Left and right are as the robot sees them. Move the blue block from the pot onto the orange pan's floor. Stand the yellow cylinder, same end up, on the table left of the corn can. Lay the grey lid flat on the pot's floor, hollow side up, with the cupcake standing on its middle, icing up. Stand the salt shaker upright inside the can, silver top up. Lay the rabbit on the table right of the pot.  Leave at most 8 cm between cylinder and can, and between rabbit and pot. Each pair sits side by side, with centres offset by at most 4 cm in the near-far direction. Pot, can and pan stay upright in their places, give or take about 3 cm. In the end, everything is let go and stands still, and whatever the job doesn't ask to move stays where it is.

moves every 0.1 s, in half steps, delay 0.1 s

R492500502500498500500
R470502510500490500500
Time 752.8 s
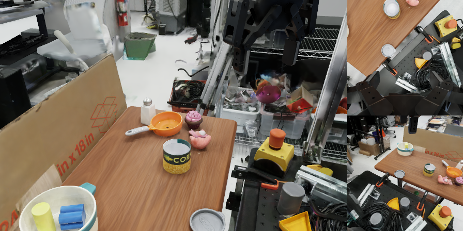C530 R532543358500600499589501546085

R438506518500480500500
R396512529500468500500
R351526534500456500500
R307544533500444500500
R267568526500436500500
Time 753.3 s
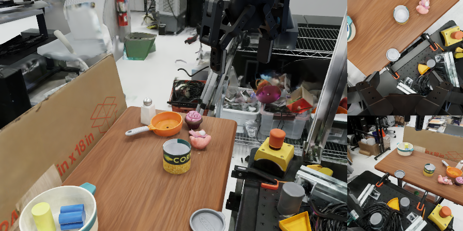C530 R519544362499600499582501558085

R310562517500448500500
R290586500501442498500
R274612480501438498500
R319596480501450498500
R299624461500444500500
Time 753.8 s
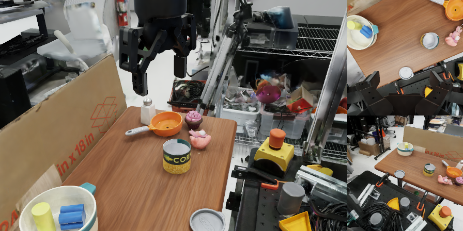C530 R486556364500600500560500580085

R293648441500442500500
R335624448500454500500
R330644430500450500500
R337654418501452498500
R345662409501452498500
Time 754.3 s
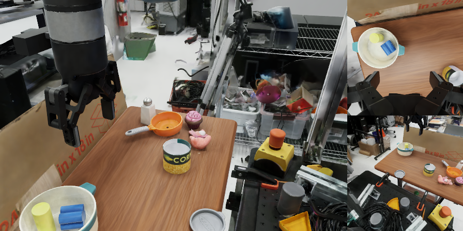C530 R459575356500600500538500593085

R365654410501456498500
R398624425500464500500
R434586446500476500500
R463554468500486500500
R483530482500492500500
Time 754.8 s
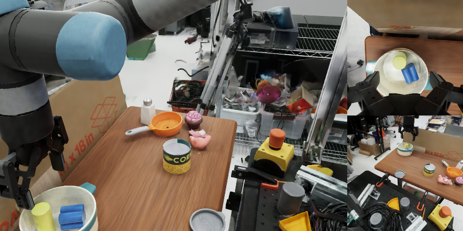C530 R443593345500600500520500598085

R492516490
R497510493
R500508496
R499506497
R501504498
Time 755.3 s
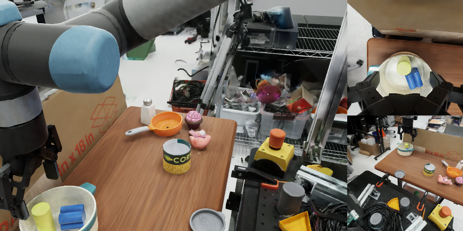C530 R441595344499600500518500598085

hold
hold
hold
hold
R502498501500500500460
R502498501500500500460
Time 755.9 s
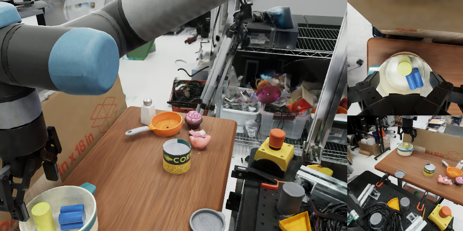C530 R441595344500600500518500598085

R502498501500500500460
hold
R502498501500500500469
R502498501500500500484
hold
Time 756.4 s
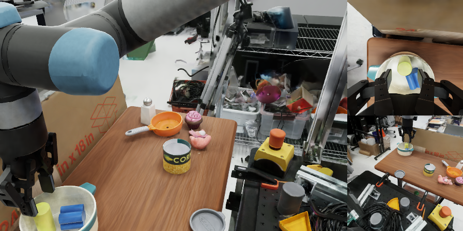C530 R442595344500600500518500598045

hold
hold
R497514501
R498544499
R498560499
R498556499
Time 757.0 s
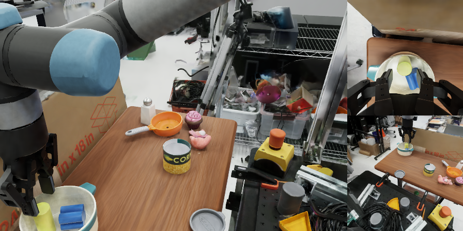C530 R441597344499600500518500598042

R498544499
R498530499
R498520499
R499514497
R501510498
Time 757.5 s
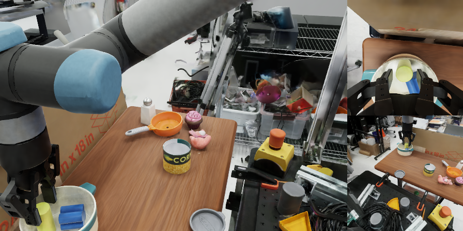C530 R441602344499600500518500598042

R501506498
hold
hold
hold
hold
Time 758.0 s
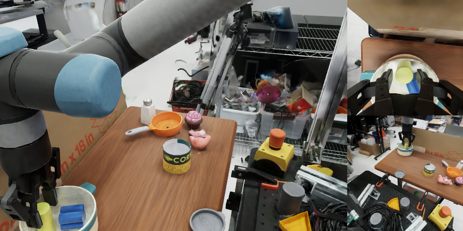C530 R441603344500600500518500598042

hold
R500498500500500500460
R500498500500500500460
R500496500500500500460
hold
R500496500500500500470
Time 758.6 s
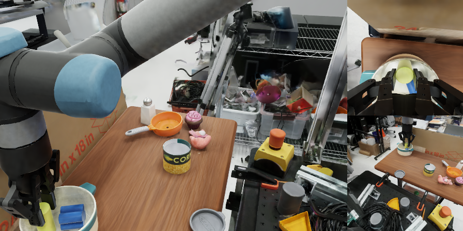C530 R442603344500600500518500598028

R497496501500500500472
R497496501500500500472
R497496501500500500472
hold
hold
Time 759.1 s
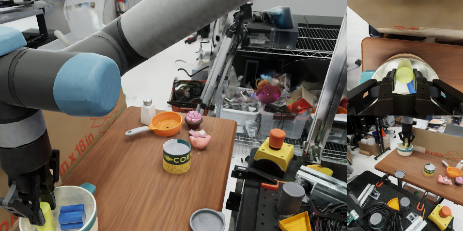C530 R442602344500600500518500598028

hold
R497460501
R497384501
R500344500
R503360499
R503398499
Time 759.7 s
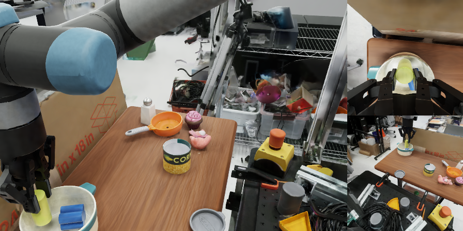C530 R441590344500600500518500598028

R503440499
R503470499
R500484500
R500492500
R500496500
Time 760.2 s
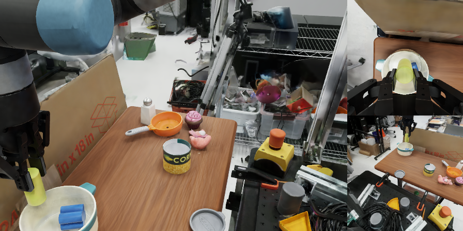C530 R441583344500600500518500598028

hold
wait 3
R513504513
R547504542500494500490
R599508583500486500490
R658516621500476500490
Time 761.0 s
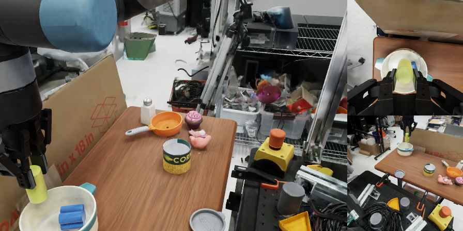C530 R444582346500600500516500599028

R711524641500468500490
R680522615500474500490
R703530606500472500490
R707536590500472500490
R705538574500472500490
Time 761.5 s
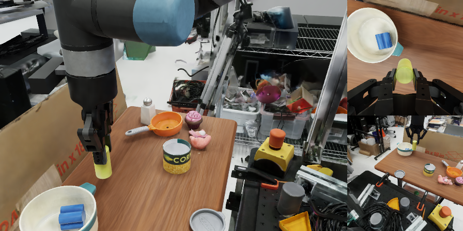C530 R472585365500600500502500600028

R675536554500476500490
R624526535500484500490
R576518518498490499490
R541512509
R521508503
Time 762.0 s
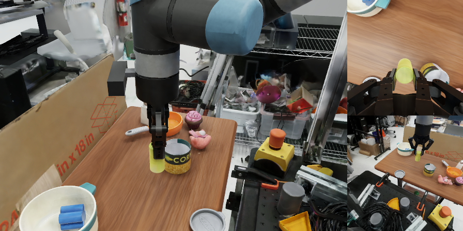C530 R492589371499600500492500600028

R511506502
R506504501
R503504502
hold
hold
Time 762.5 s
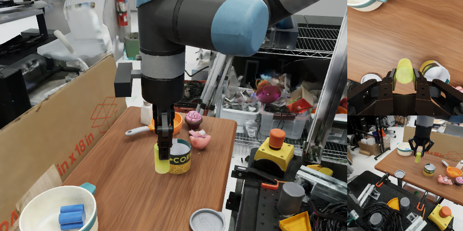C530 R494589371500600500492500600028

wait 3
R498528499
R497578501
R500604500
R501592498
R502566497
R502538497
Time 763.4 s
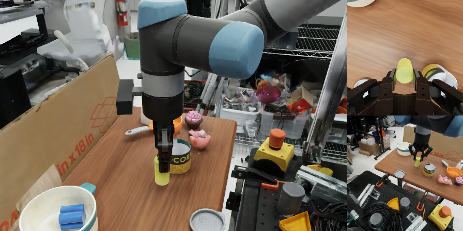C530 R493600372500600500492500600028

R501520498
R501510498
hold
hold
R500494500
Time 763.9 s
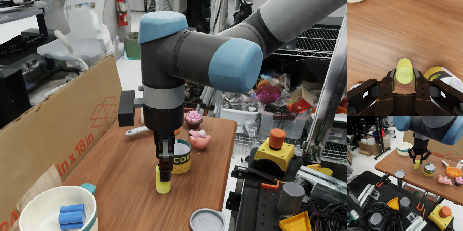C530 R494603371500600499492500600028

R500492500
R500492500
R497492501
R497494501
R496494502
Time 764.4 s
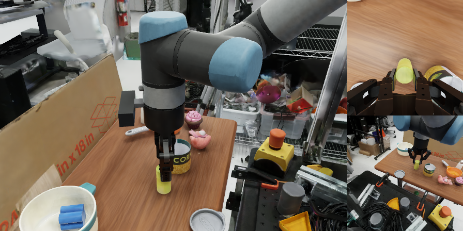C530 R494603371500600499492501600028

R497496501
hold
hold
hold
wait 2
R500502500500500500519
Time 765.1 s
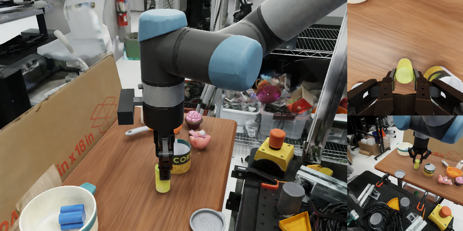C530 R493602371500600499492501600028

R500502500500500500519
R502502501500500500519
R502500501500500500519
R502502501501500498516
hold
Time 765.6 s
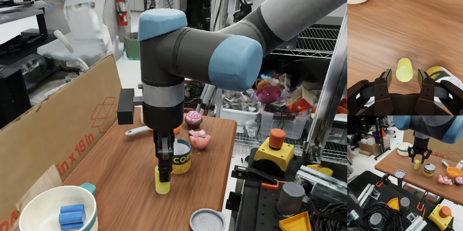C530 R493602371500600500492500600047

hold
hold
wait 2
R498488499
R498464499
R498452499
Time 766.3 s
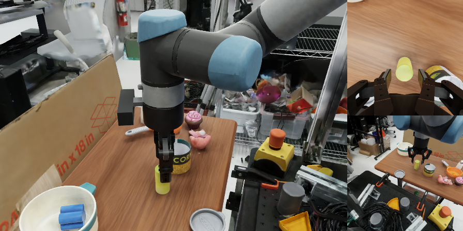C530 R494602371501600500492500600047

R498456499
R499466502
R499478502
R499486502
R499490502
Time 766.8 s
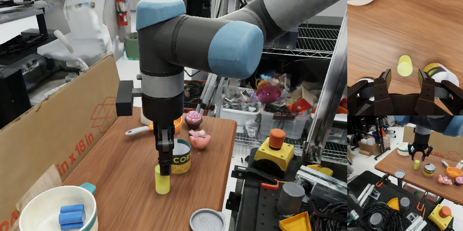C530 R494597371501600500492500600047

R499492502
R499494502
R499496502
hold
hold
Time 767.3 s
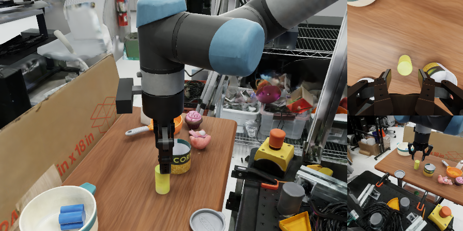C530 R494596371500600500492500600047

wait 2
R480498495504500500500
R430494477515496498500
R364490444530492497500
R296486396543490498500
R322490404538490499500
R299488365542490504500
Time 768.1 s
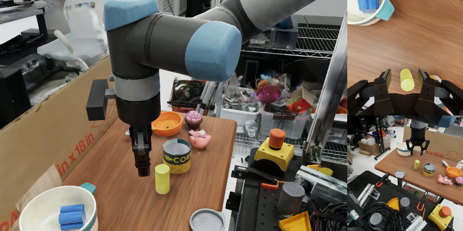C530 R477594365501599513489487599047

R305490343540490510500
R348494369532492510500
R377498382527494509500
R423502419517496506500
R455504447510498503500
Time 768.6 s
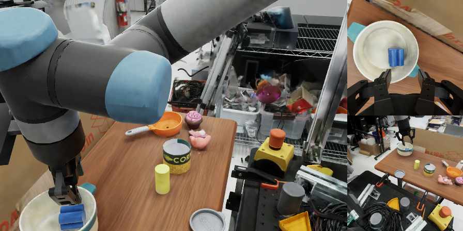C530 R453592347496595530486470594047

R476506469
R490506482
R496508491
R499508495
R500506496
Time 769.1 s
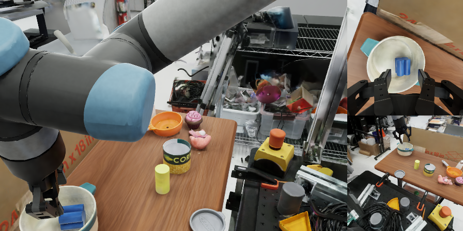C530 R450592343495595532486468594047

R501506498
hold
hold
hold
hold
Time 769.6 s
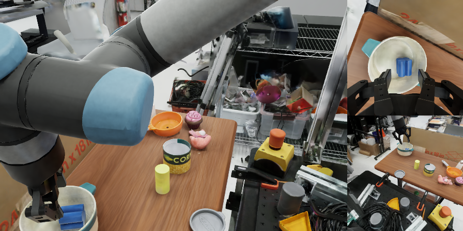C530 R450593343495595532486468594047

hold
R498530511
R496586530
R495614539
R497602536
R499574525
R500544516
R502522508
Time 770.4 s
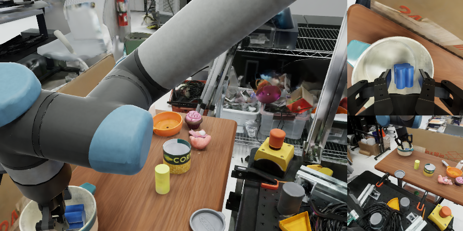C530 R449606347495595532486468594047

R501510505
hold
R501496498
R501492498
R499492497
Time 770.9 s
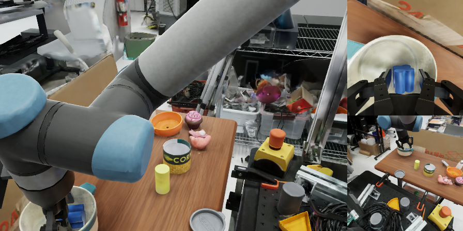C530 R449609348495595532485468594047

R499492497
R499492497
R498492499
R497492498
R497494498
R497496498
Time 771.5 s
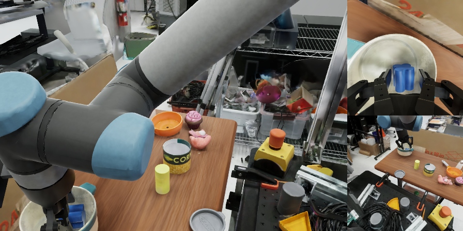C530 R450608348495595532485468594047

hold
hold
hold
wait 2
R502502501500500500460
R502502501500500500460
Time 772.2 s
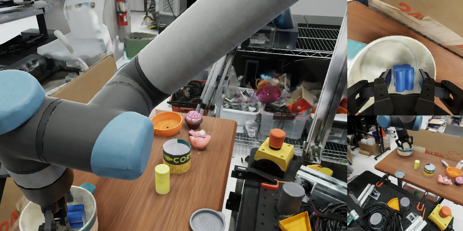C530 R449607348495595532486468594047

R502502501500500500460
R502502501
R502502501500500500466
R502502501501500498468
R502502501501500498468
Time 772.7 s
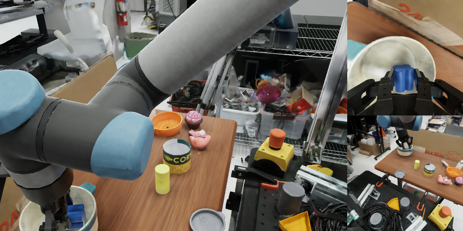C530 R449607348495595532486468594033

R502502501501500498468
hold
hold
R498460499
R498380499
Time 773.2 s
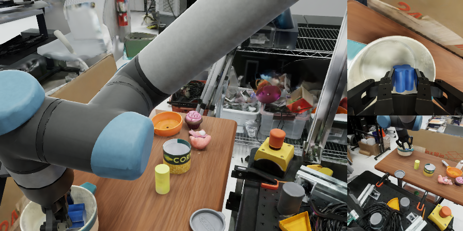C530 R449607348495595532485467593033

R498338499
R498352499
R498390499
R498432499
R498462499
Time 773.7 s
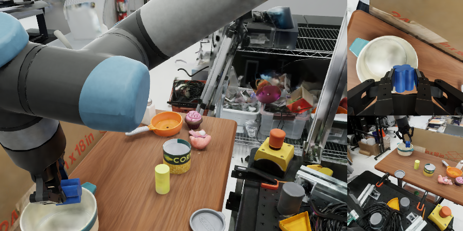C530 R449591348496595532485468593033

R498480499
R498494499
R498504499
R498510499
R500512500
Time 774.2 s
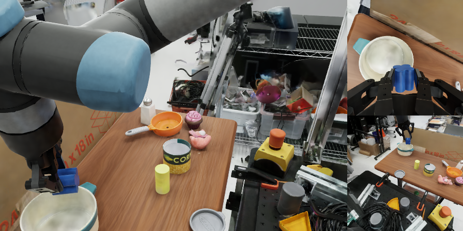C530 R449585348495595532485467593033

R500512500
R502512501
R503512499
R503510499
R503506499
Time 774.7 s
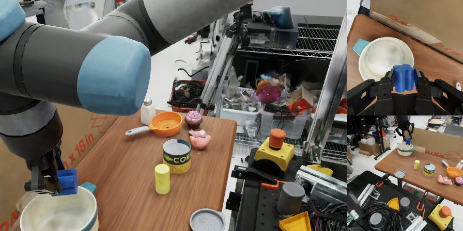C530 R449587348495595532486467593033

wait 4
R501498503
R502500513498496499490
R505502526497492498490
R508506545495486497490
R513508564493480496490
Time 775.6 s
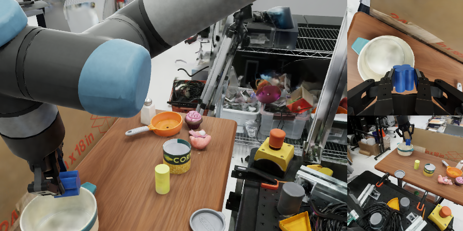C530 R450588349496595531483469593033

R518510583491476495490
R523512598491470495490
R530512614489466496490
R534514626489460496490
R542514635488456497490
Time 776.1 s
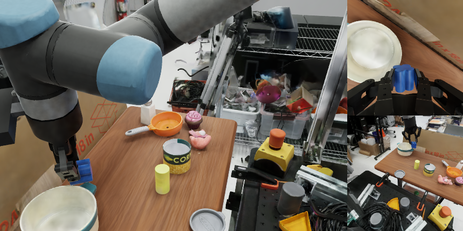C530 R453591362495597525469474591033

R549514644489454498490
R555514650490450501490
R561512651491448504490
R567512652492446505490
R573510651496446507490
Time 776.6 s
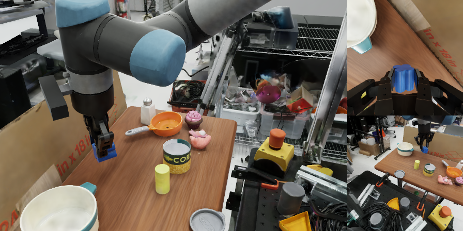C530 R460594382491598518449480583033

R578508650498444508490
R581506645501444510490
R584504639503446511490
R584502632504448512490
R584500625506450513490
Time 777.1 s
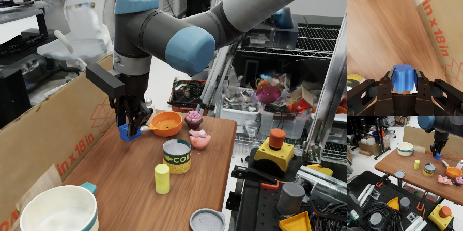C530 R473596405482598512426479564033

R581498614509452512490
R578496603509456512490
R573494593512460512490
R566494580510466511490
R556494566511472509490
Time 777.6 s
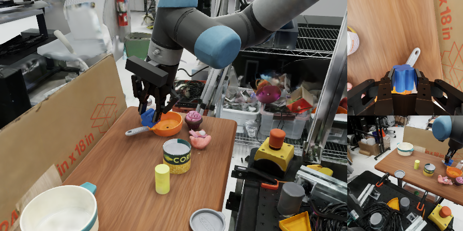C530 R484597421474596510415472544033

R545494553509478508490
R533492538509484505490
R521492527507490504490
R513492517503494502490
R507492511
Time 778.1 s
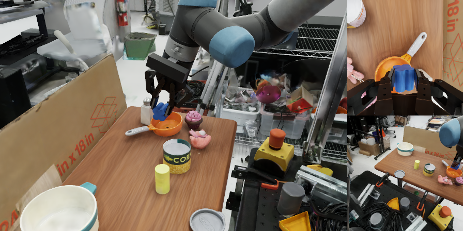C530 R490597427470595511412468535033

R503492507
R501492505
R501492505
R500492504
R500494504
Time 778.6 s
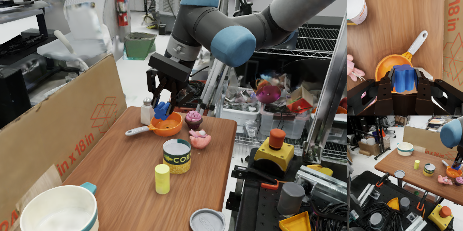C530 R490597427470595511412468534032

R498496503
hold
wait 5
R501522498
R503560502
R504580500
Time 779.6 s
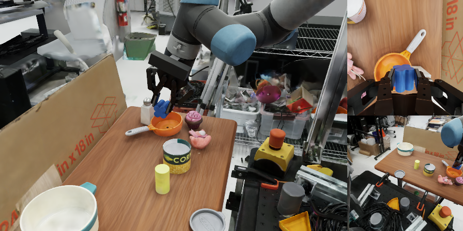C530 R490597428470595512412467534032

R505574499
R505556499
R505536496
R505522496
R505514496
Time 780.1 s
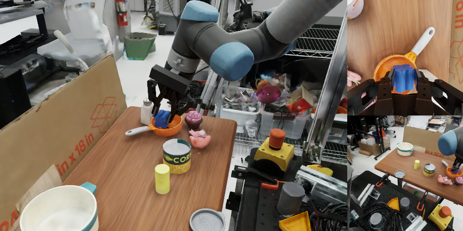C530 R490605428469594512412467534032

R504510498
R504508498
R504506498
hold
hold
